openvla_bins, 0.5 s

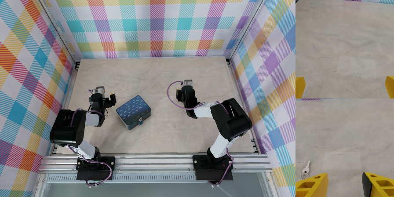R 218 -49 1051, -1 -48 88, 100 0 1, 41. L -270 -14 1052, -7 -52 85, 99 -14 0, 94. Camera 966, -3 -51 -86

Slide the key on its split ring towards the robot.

90 122 141 124 133 129 84 128 128 128 128 128 128 255
